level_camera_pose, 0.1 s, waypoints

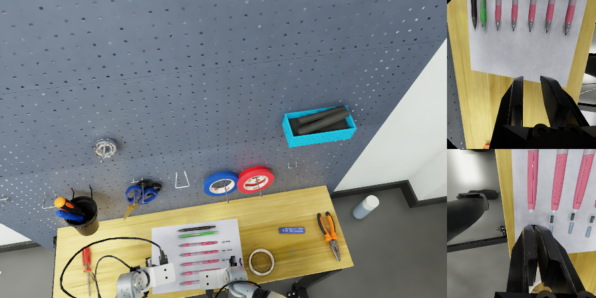R 19 1099 153, -15 98 13, -11 -15 98, 3. L -190 1047 162, 20 92 32, 21 28 -94, 19. Camera 1132, 1 87 49, 100 -1 0
R505775288485598513489485598003 L452762290520592532521528406019

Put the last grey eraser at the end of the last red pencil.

R504777288484598513488485598000 L452762290520593532520528406020
